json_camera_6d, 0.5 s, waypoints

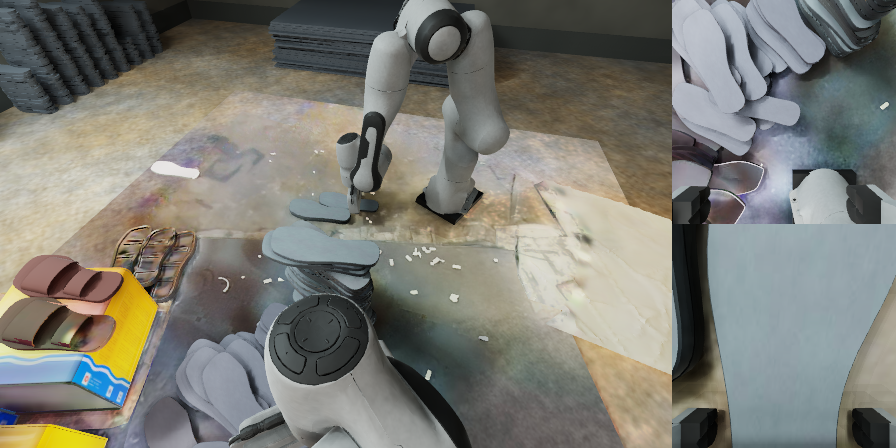R 85 -83 1182, 17 67 72, 14 -74 66, 76. L -12 269 416, 0 69 72, 93 -27 26, 78. Camera 832, 0 -67 -74
{"right": {"position": [0.085, -0.083, 1.182], "rotation": [-0.975, 0.017, 0.221, 0.136, -0.740, 0.659], "gripper": 0.076}, "left": {"position": [-0.012, 0.269, 0.416], "rotation": [-0.375, -0.671, 0.640, 0.927, -0.273, 0.258], "gripper": 0.078}}

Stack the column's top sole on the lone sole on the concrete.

{"right": {"position": [0.078, -0.118, 1.123], "rotation": [-0.975, 0.017, 0.221, 0.136, -0.740, 0.659], "gripper": 0.078}, "left": {"position": [-0.012, 0.270, 0.416], "rotation": [-0.375, -0.670, 0.640, 0.927, -0.272, 0.258], "gripper": 0.078}}
